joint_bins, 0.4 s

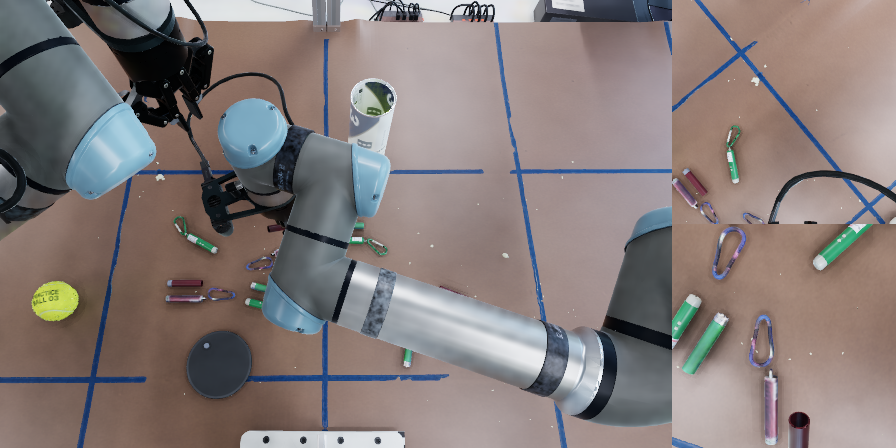R joints 28 -30 72 -93 107 -40, 459 55 80, 2 -5 -100, 94 33 0, 12. L joints -52 -137 -103 -64 -124 -100, 537 174 291, 0 0 -100, 76 -65 0, 22. Camera 186 -20 795, 35 -1 -94, -2 -100 1

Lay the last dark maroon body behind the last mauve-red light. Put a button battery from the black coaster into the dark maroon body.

123 139 114 116 111 128 0 125 128 129 128 126 134 66
